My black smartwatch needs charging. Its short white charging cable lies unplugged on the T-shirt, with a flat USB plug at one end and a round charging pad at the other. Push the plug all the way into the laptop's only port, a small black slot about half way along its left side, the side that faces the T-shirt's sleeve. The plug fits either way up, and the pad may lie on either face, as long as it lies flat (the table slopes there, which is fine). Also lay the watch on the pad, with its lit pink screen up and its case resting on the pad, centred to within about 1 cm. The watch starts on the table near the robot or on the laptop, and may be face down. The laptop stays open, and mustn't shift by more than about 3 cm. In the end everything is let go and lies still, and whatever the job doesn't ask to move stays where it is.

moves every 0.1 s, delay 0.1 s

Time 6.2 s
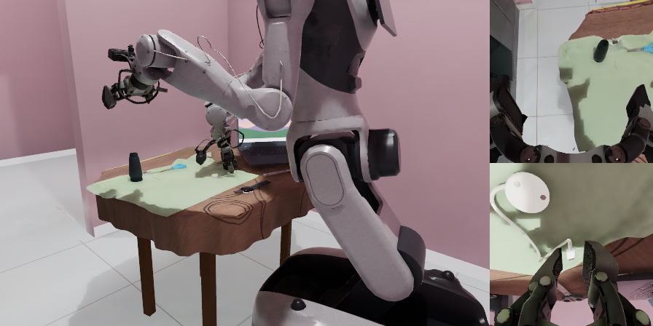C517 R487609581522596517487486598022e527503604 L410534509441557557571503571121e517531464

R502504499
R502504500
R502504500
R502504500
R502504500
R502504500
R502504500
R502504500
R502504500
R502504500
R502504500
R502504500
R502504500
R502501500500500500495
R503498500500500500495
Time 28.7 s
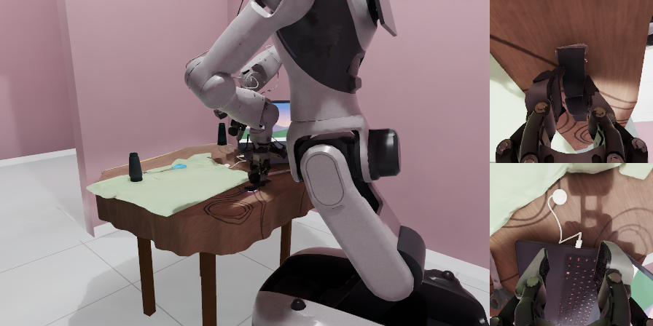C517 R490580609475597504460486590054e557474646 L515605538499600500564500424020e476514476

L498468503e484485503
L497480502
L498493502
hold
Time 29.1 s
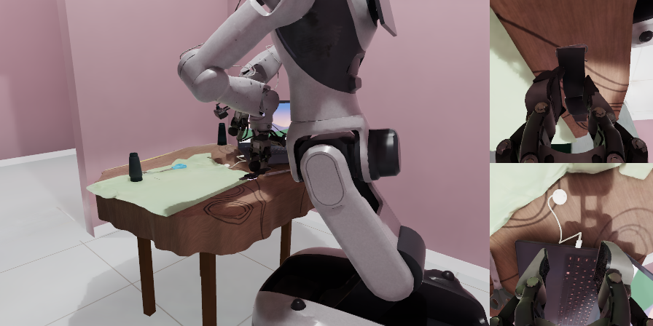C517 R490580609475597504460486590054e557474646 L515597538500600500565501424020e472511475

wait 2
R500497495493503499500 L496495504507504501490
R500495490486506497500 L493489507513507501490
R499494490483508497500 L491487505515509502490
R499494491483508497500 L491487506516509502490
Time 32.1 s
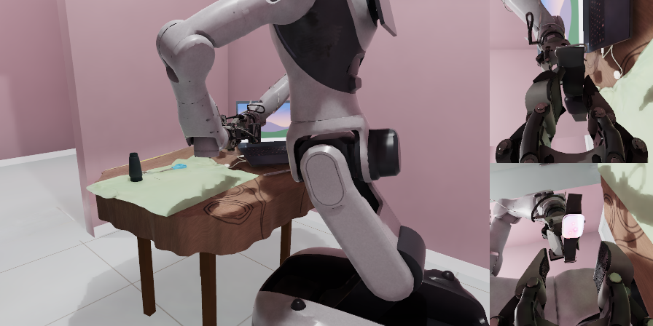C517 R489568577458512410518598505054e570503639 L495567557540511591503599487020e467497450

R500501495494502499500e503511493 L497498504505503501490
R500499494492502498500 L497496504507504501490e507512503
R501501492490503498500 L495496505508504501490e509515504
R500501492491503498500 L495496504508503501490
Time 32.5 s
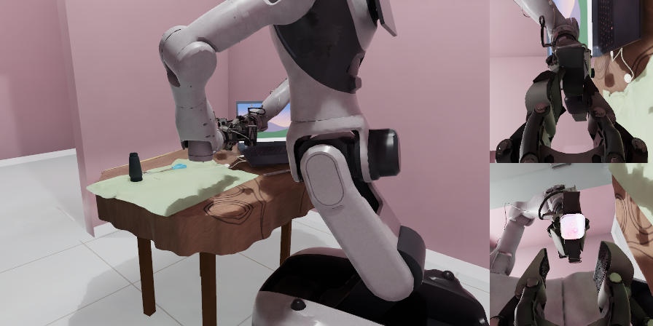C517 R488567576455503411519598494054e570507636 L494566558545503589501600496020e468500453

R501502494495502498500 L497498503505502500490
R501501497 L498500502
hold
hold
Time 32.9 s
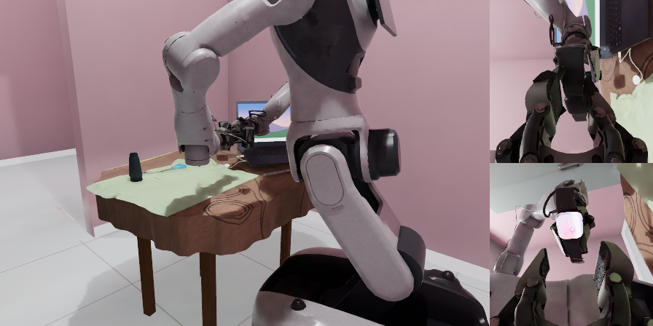C517 R489568574454500411520597490054e570509635 L494566559546499589501600500020e469502454

hold
R494500491501499502500
R489499484501498504500
R488497482501498505500
R490498486501499503500
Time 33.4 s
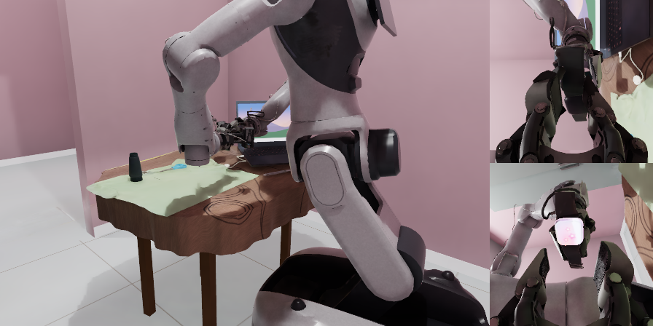C517 R486568570455500411517598491054e568510633 L494565559546499589501600500020e469503454

R492499489501499502500
R494499490
R496500492501499502500
R497500494
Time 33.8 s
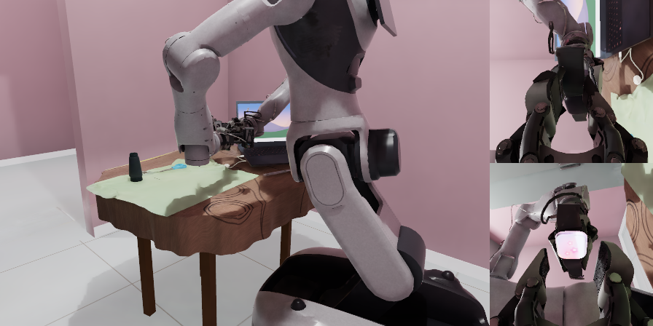C517 R483567566456499410514599492054e566511632 L494565559546499589501600500020e469503454

R497500494
R497500494
R497500493
R498500494e501505496
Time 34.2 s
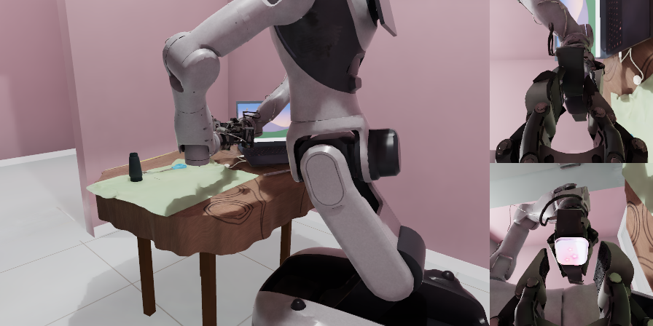C517 R482567564455499410514599492054e565511631 L494565559546499589501600500020e469503454

R500500496e502504497
R500499498
R501500499500500500460
R500500499500500500460
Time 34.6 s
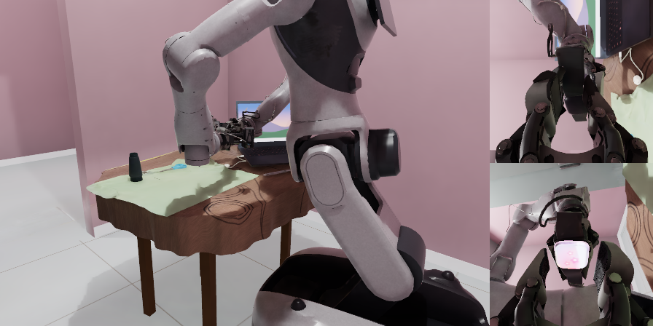C517 R481567563456499410514599493042e565512630 L494565559546499589501600500020e469503454

R501500499500500500460
R501501500500500500465
R501501500500500500465
R500500500500499500465
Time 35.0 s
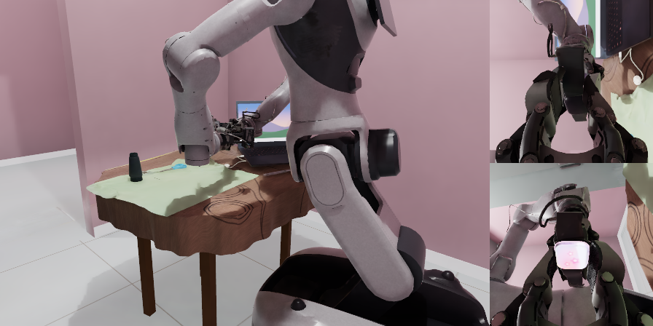C517 R482567563456499410514599492036e565512630 L494565559546499589501600500020e469503454

hold
hold
hold
hold
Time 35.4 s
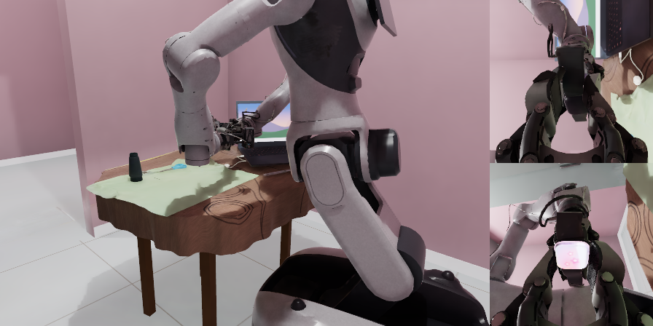C517 R482567563456499410514599492036e565512630 L494565559546499589501600500020e469503454

L500500500500500501526
L500500500500500501526
L500500499500500500522
L500500499499500500505
hold
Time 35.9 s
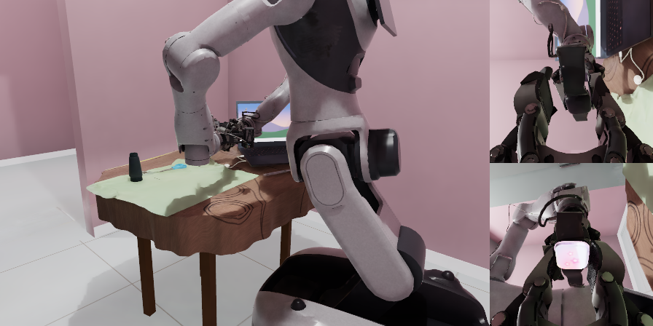C517 R482567563456499410514599493036e565512630 L494565559546500589501600500044e469502454

hold
hold
L494501487
L488500475
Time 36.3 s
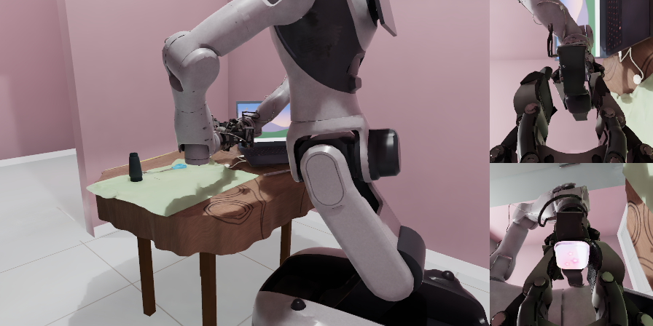C517 R482567563456499410514599493036e565512631 L493565558547499588501600500044e469502452

R499503502505500498490 L483502467500499500505
R499505505510500496490 L482502467500500500505e510499476
R498504508511501496490 L483503466e513500475
R498504509511501496490 L480501467
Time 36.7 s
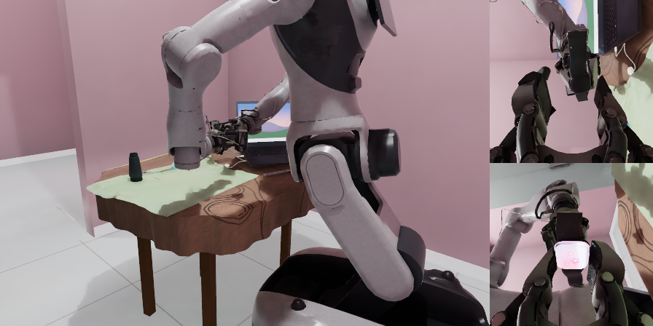C517 R481569564456511411519598503036e565509633 L487565544547499588501600500049e471500446

R499504508511500496490 L481500467
R498504509511500496490 L481501467
R498502506507500498490 L487501479e511502486
R498503507510500496490 L494501492e512506489
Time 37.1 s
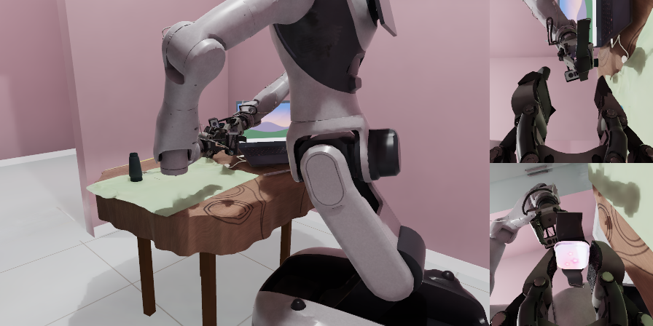C517 R480571567458526413524596517036e566503638 L480565533547500588501600500049e473499440

R498507510515500494490
R496505512517500494490
R496506512517500494490
R497506511517499494490e499490505 Le508505495
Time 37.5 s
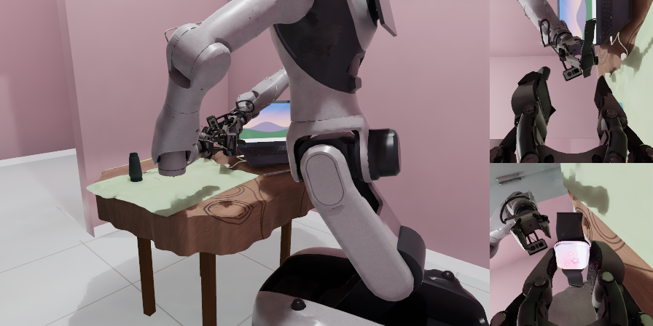C517 R480575571462550422534586538036e565498640 L480565533546499589501600501049e476500438

R496506511518500494490e497492503 Le510506494
R494505510517501494490
R495505510517500494490
R496508509517499494490
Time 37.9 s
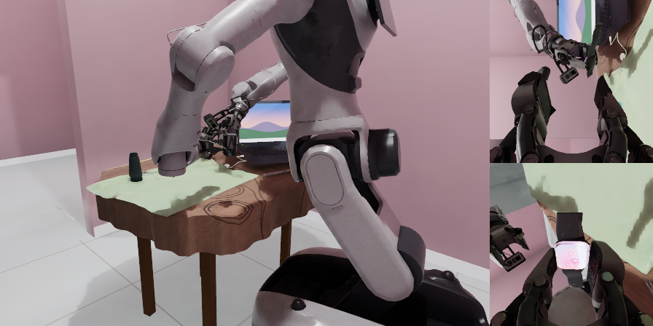C517 R479579576468572438543569558036e562495641 L480565532547499589501600500049e478502437

R496508508517499494490
R495509507517499494490 Le511507495
R495509507516499494490 Le512508495
R495510508517499493490
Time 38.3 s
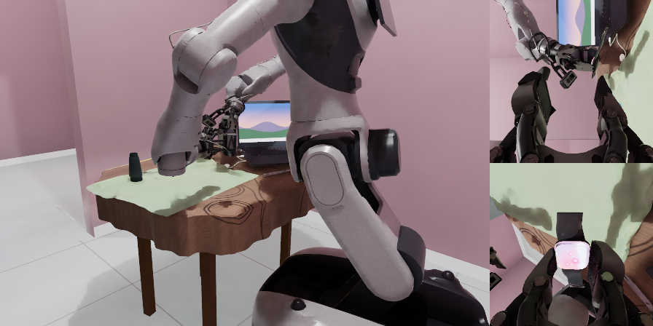C517 R478584580477588458549548573036e554492639 L480565533546499589501600500049e479503437

R495511509517499493490
R494511508517499494490e476501485
R495513509517499494490e475502482
R496513506517499493490 Le511507496
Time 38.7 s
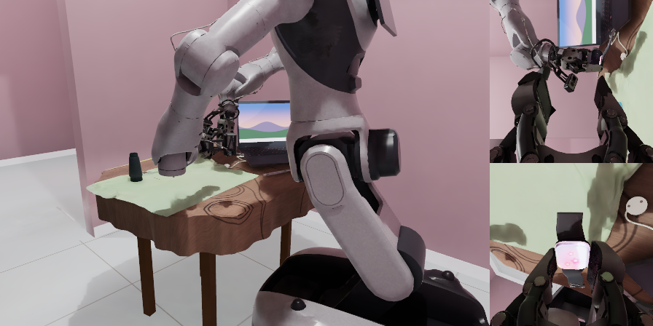C517 R477589586487597481552523582036e545491634 L480565533546499589501600500049e481504436

R496513507517499493490 Le512508496
R495511506515499494490
R496510506513499495490
R497508504511499496490
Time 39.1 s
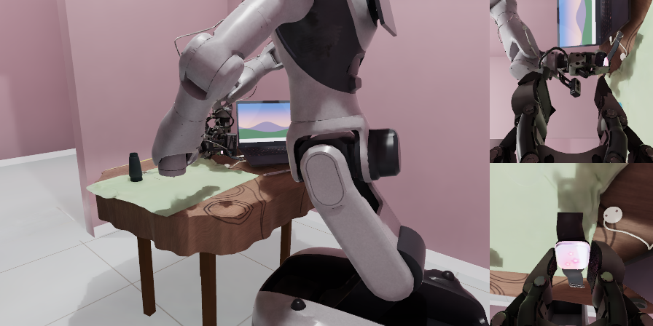C517 R476594589497600503553499585036e535491626 L480565533547499589501600500049e483505435

R497505502506499498490e483491486
R496503504506499498490 Le510506497
R497504506507500498490 Le510507497
R498504504507499498490
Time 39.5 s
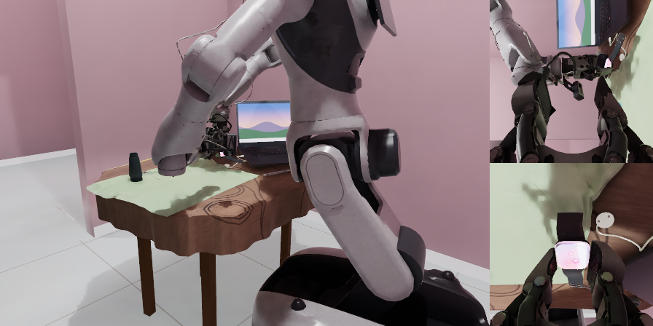C517 R476596590501599512553489584036e528488619 L480565533546499589501600500049e484506435

R497504504507499498490
R497504505508500498490
R497503503506499499490
R497501502 Le508505498
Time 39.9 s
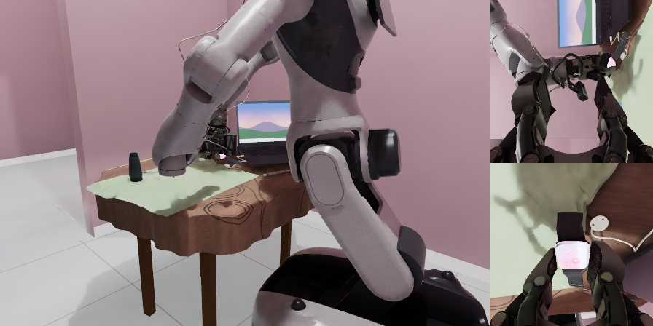C517 R476597592504598521552480583036e524485613 L480565533546499589501600500049e485507435

Le507504498
hold
hold
hold
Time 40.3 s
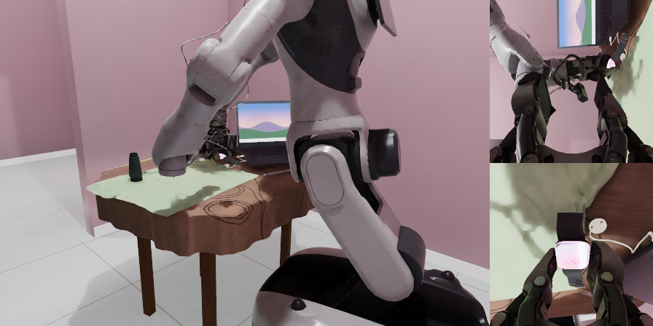C517 R475597592504598522552480583036e523485612 L480565533546499589501600500049e486508435

hold
hold
hold
hold
hold
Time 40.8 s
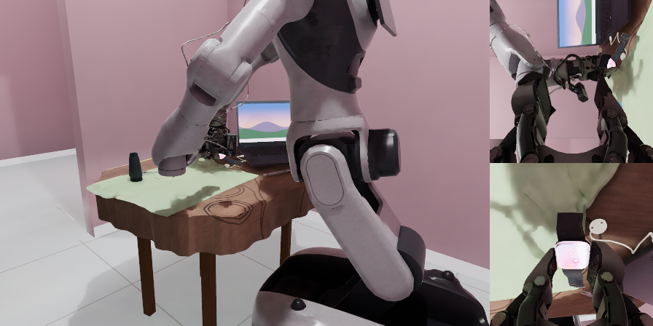C517 R475597592504598521552480583036e523485612 L480565533546499589501600500049e487508435

R506505511499500499490
R511509519
R511509521
R509509516e500497502
R508510512e498496499
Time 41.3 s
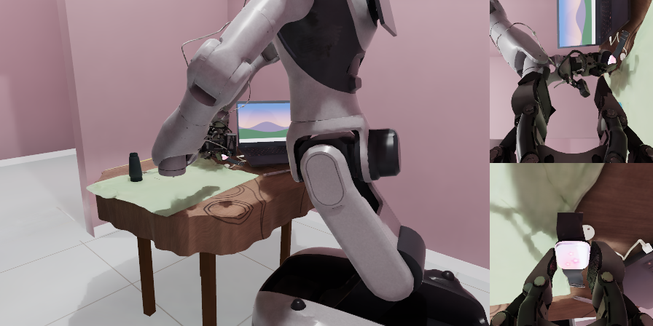C517 R479601598505598520552481583036e524485615 L480565533546499589501600500049e487508435

R506508513
R504505507501500499490
R503506505
R502508502
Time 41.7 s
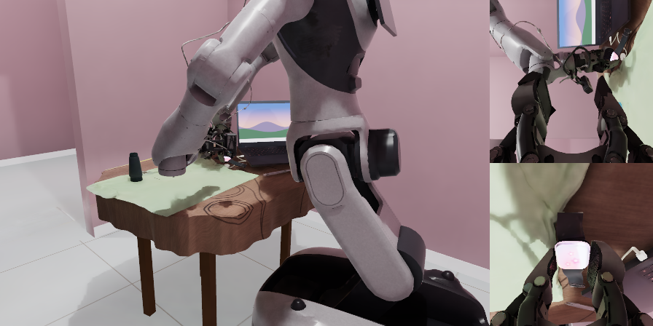C517 R480603602505598521551479583036e524484614 L480565533546499589501600500049e487508435

R502508501e495499492
R502508500e494498491
R500503503
R499504502
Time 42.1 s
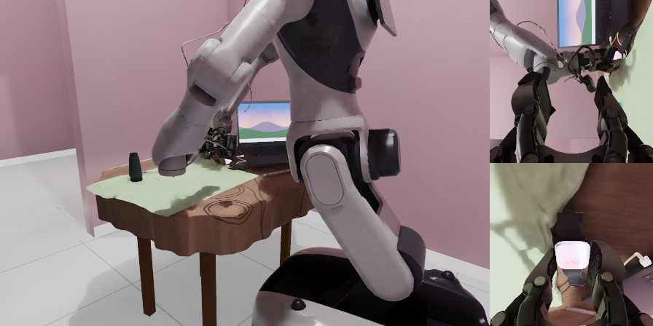C517 R481606602506598521551479583036e523485612 L480565533546499589501600500049e487508435

R500505501
R502505500
R502503499e497497495
R502502499e496497495
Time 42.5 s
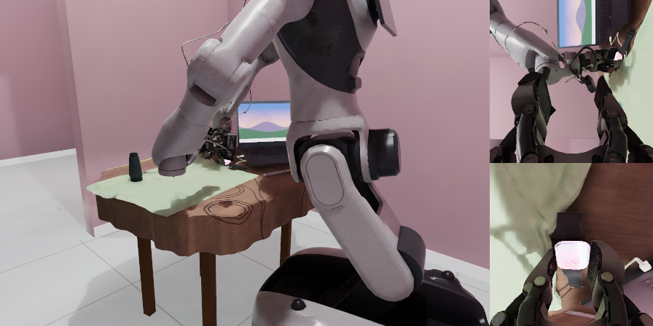C517 R481607603506598520552480583036e522485611 L480565533546499589501600500049e487508435

R500500500501500500515
R500500500500500500515
R500500500500500500514
hold
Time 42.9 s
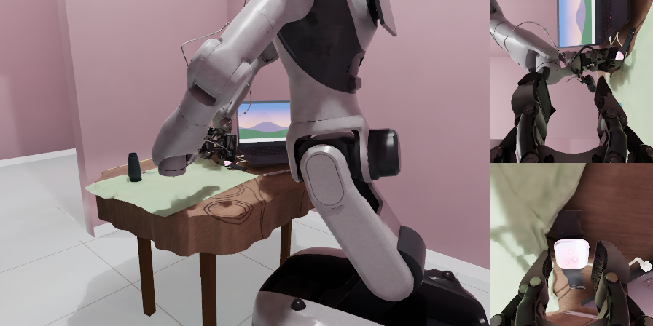C517 R481607603506598521551479583049e522484611 L480565533546499589501600500049e487508435

hold
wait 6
R500490498
R499481495
R498470496
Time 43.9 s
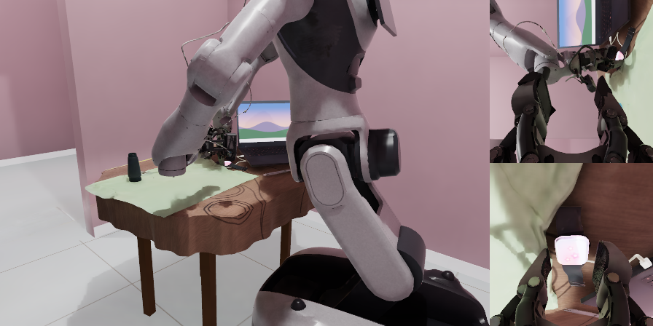C517 R481604602506598521551479583050e522481612 L480565533547499589501600500049e487508435

R498464497
R498458499500500500510
R498456500500500501510e499458505
R498472501500500501507e498470501
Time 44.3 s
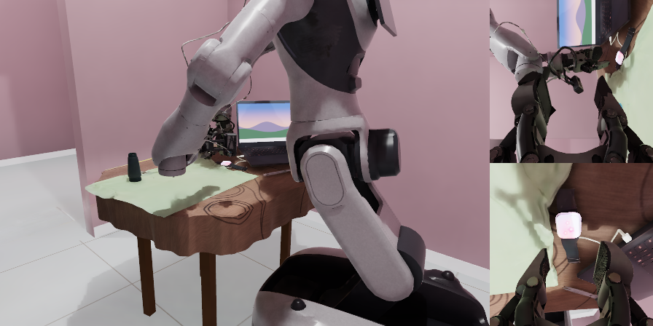C517 R481589600506598520552480583058e522471615 L480565533547499589501600500049e487508435

R498489503
hold
hold
hold
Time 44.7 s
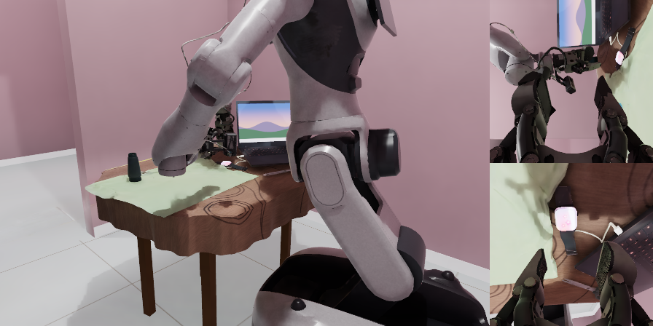C517 R480586601505598521551479583060e521466615 L480565533547499589501600500049e487508435

hold
hold
hold
hold
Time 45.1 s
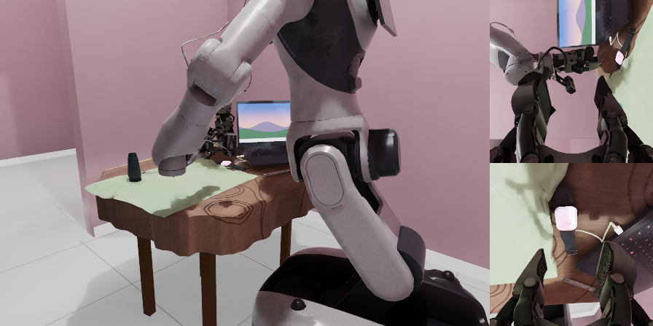C517 R480586601505598521551479583060e521466615 L480565533547499589501600500049e487508435

hold
hold
hold
hold
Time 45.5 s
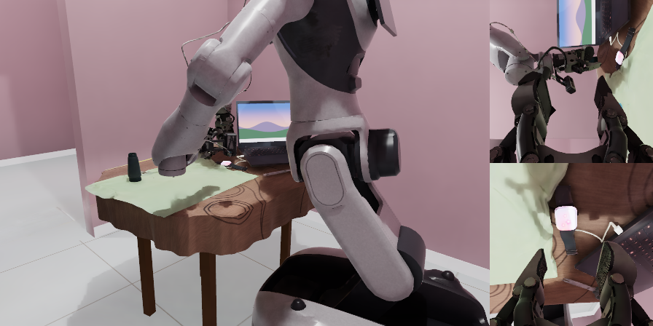C517 R480586601505598521551479583060e521466615 L480565533547499589501600500049e487508435

hold
hold
hold
